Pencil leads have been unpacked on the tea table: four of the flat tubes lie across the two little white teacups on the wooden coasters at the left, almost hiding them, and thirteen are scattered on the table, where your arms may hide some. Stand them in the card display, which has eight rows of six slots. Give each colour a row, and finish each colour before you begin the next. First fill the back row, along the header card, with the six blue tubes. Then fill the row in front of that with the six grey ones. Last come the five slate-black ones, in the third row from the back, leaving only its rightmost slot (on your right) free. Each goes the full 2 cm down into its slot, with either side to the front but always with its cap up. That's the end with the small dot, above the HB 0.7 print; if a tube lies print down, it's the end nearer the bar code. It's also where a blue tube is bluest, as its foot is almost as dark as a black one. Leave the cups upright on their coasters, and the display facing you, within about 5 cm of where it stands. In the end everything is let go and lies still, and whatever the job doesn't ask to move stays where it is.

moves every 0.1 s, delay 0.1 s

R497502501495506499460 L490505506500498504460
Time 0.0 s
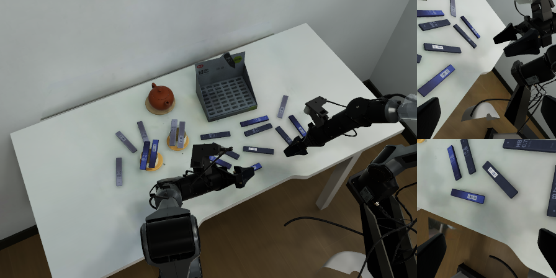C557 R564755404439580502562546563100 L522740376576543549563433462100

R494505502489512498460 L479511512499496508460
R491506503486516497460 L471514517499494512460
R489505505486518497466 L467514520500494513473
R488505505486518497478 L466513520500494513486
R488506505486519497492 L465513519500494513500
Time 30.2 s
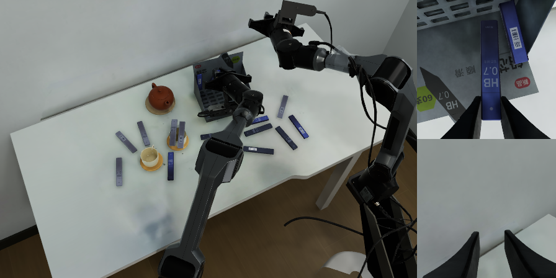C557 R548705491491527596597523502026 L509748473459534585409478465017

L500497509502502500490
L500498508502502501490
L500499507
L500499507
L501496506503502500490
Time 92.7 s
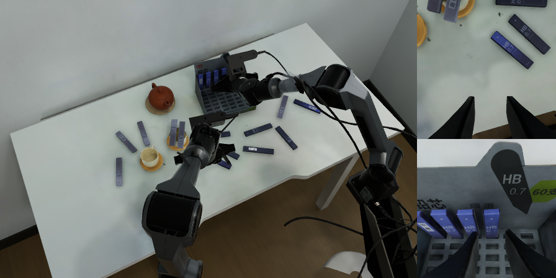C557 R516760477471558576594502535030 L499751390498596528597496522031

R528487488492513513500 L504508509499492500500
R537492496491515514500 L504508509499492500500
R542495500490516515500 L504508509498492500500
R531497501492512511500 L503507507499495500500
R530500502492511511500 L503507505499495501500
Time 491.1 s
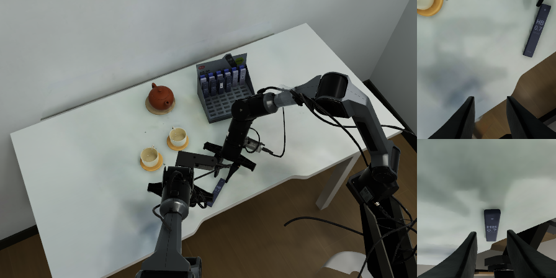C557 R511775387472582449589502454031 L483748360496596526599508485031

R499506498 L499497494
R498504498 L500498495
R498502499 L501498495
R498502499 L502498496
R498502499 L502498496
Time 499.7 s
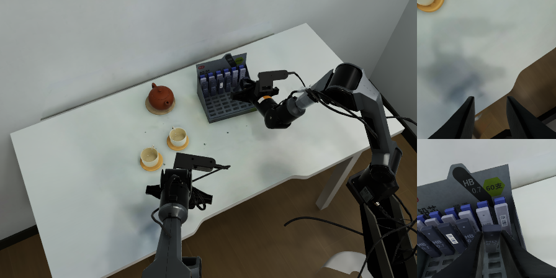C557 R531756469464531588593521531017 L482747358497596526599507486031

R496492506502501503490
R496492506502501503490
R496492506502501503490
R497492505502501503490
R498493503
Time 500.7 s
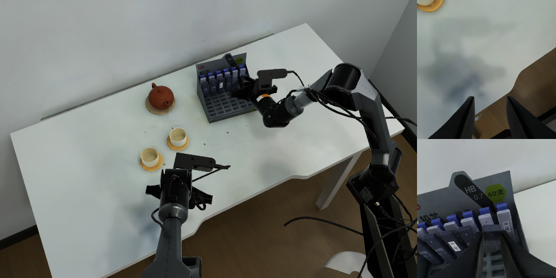C557 R530754471464529589593523530017 L482747358497596526599507486031

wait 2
R499504502
R498509505499501499490
R497512504
R499513502499500497490
R501511500499500497490
R502508498
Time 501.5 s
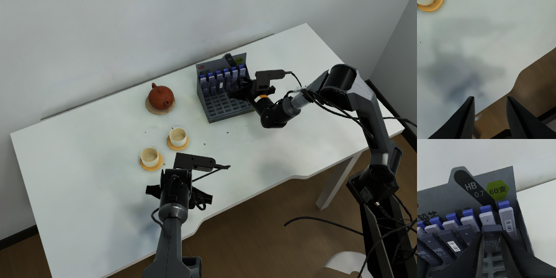C557 R529756472464529589593523530017 L482747358497596526599507486031

R502508497498499497490
R502507496498499497490
R503507495498499497490
R504507493498499497490
R505507492498499497490
R507507491498499496490
R508507493497499497490
R509506496497500497490
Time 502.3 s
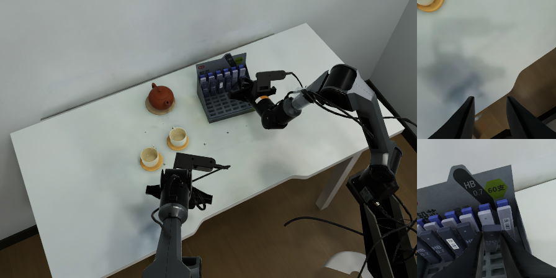C557 R530757471464529589593522530017 L482747358497596526599507486031

R509506499498500497490
R508506500498501498490
R508508499497500496490
R508510498496500495490
R507510498495499494490
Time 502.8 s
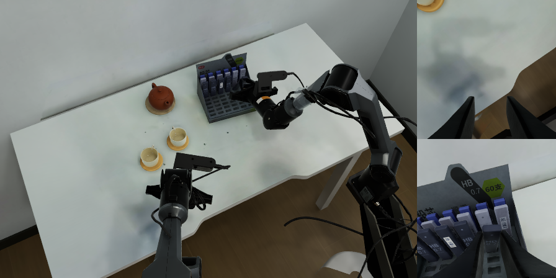C557 R531757471465529589593521530017 L482747358497596526599507486031

R505510498494499494490
R504510498494499493490
R503510498493499493490
R502509499493499494490
R502509499493499494490
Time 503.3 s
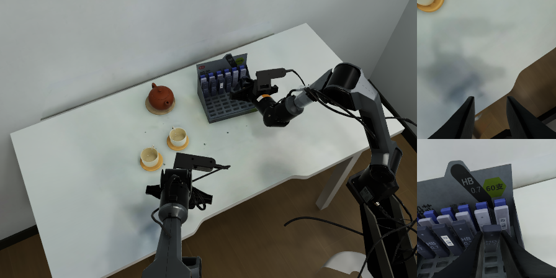C557 R531757471465533588594516531017 L482747358497596526599507486031

R502507500494499495490
R502504501495499497490
R503504500495499498490
R503505499496500498490
R503505499497500498490
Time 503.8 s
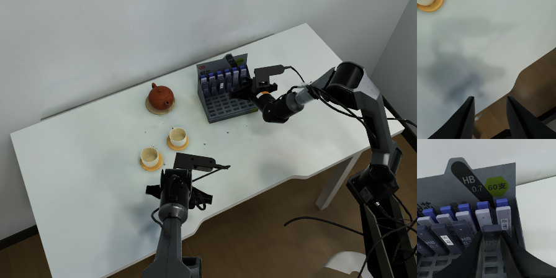C557 R530757472465538586594514532017 L482747358497596526599507486031

R503505499497500499490
R503504499497500499490
R503505499497500499490
R503504499
R503504498
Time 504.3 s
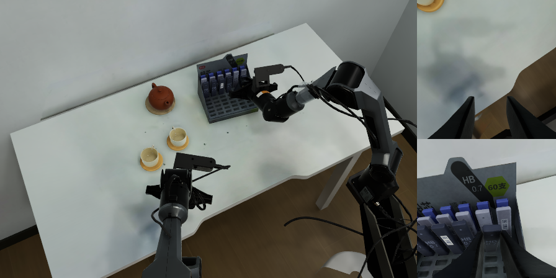C557 R530757472465539585594514532017 L482747358497596526599507486031

R502504498
R502504499
R501503499
R501503499
R501503499
R501503499
R501502499
R501502499
R501502499
R501502499
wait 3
R496504503496501495490
R491507506493501491490
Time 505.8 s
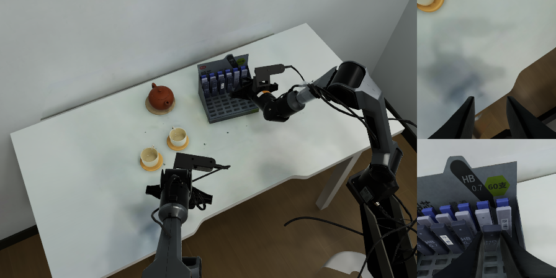C557 R531758472465540585594514532017 L482747358497596526599507486031

R486508509491498487490
R482509510490495487490
R482509510492493489490
R481507509494493492490
R484503507498495496490
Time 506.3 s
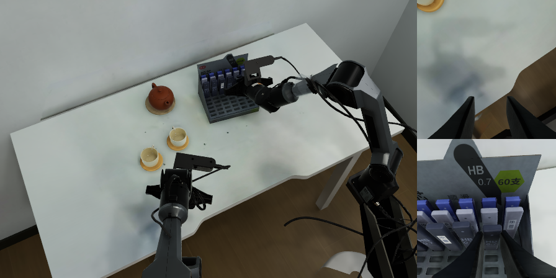C557 R527761475470555578594503534017 L482747358497596526599507486031

R486502505
R489502503
R491502502
R492502500500500502514
R492502499500501502509
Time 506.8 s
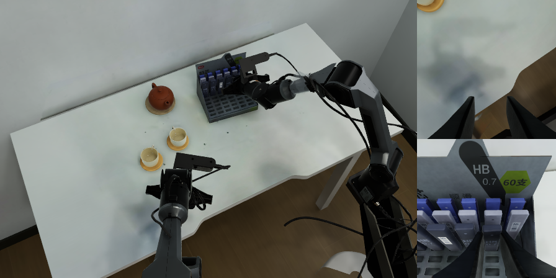C557 R525761476470556577593500537018 L482747358497596526599507486031

R492501500500502502505
R493494502501503503500
R494486498502503503500
R495481493503502503500
R500479486504501502500
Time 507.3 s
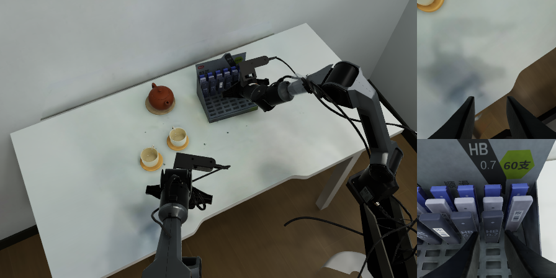C557 R525765474472560575594501535026 L482747358497596526599507486031

R505475481504501502500
R508472474504502502500
R508470472503502502500
R508471473503502502500
R505477484503502502500
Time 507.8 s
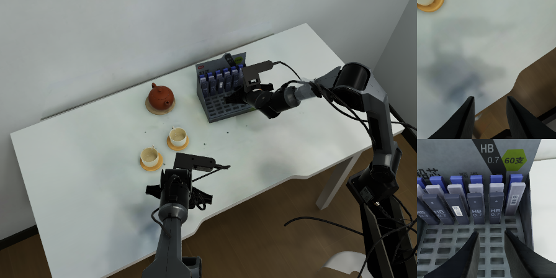C557 R527759464471559575594501535026 L482747358497597526599507486031

R505480487503502502500
R505481489503502501500
R505481488503501501500
R504481490503501501500
R503483492503501502500
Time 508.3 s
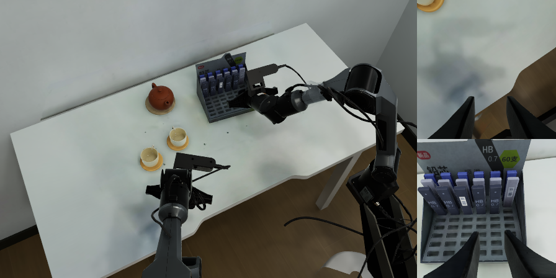C557 R529754457471559576594501535026 L482747358497597526599507486031

R503484494503502502500
R502485494503502501500
R502485495503502502500
R502485495503501501500
R502486497503501501500
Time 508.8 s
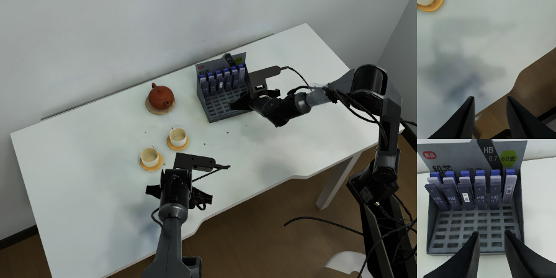C557 R530752453471559576594501535026 L482747358497597526599507486031

R501487499503502501500
R501488501503502502500
R501489502503502502500
R500489502503501502500
R500489502503501502500
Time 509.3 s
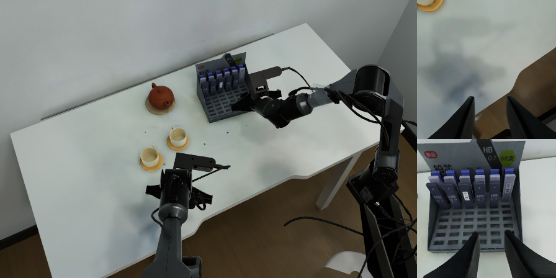C557 R531751452472558576594500535026 L482747358497597526599507486031

R499491502502501502500
R499494501
R499496501
R498497501
R499498501
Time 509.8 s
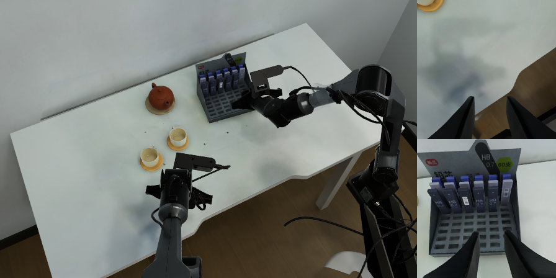C557 R531749453472557577594501533026 L482747358497597526599507486031

R499499500
hold
hold
hold
hold
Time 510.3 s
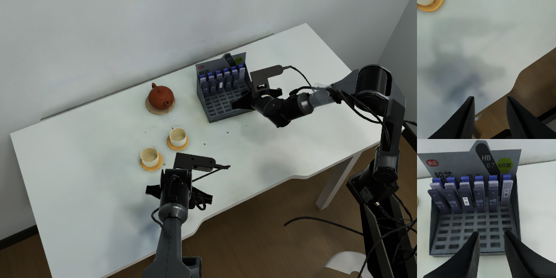C557 R531749453472557577594501534026 L482747358497597526599507486031

hold
hold
hold
hold
hold
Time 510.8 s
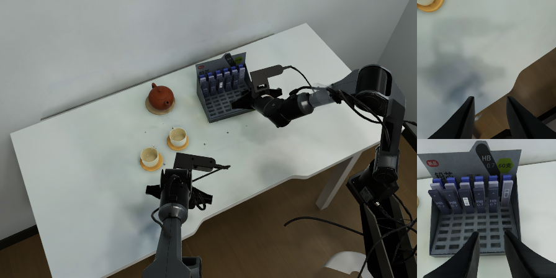C557 R531749453472556577594501534026 L482747358497597526599507486031

hold
hold
hold
hold
hold
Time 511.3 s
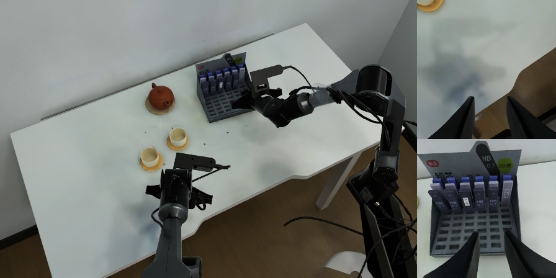C557 R531749453471556577594501534026 L482747358497597526599507486031

done
